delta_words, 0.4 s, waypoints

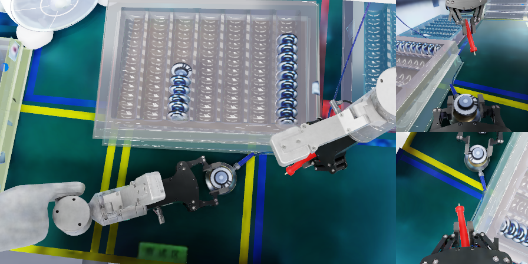R 134 777 142, -38 91 -18, -41 1 91, 13. L -21 842 116, 93 24 28, 28 1 -96, 40. Camera 890, -6 97 23, 100 6 0

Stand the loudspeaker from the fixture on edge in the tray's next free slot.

R right 0 close 13 L left 8 up 64 away 24 tipaway 10 cw 14 tipleft 13 close 39
